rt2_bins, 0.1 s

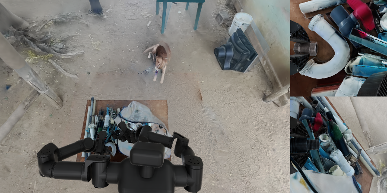R 336 279 89, 28 72 -64, 78 -55 -28, 30. L 186 329 41, 1 -5 -100, 0 -100 5, 24. Camera -86 -3 1465, 50 3 -87, 4 -100 -1

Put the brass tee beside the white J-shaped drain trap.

0 128 128 126 128 128 128 255 128 128 127 128 128 128 255
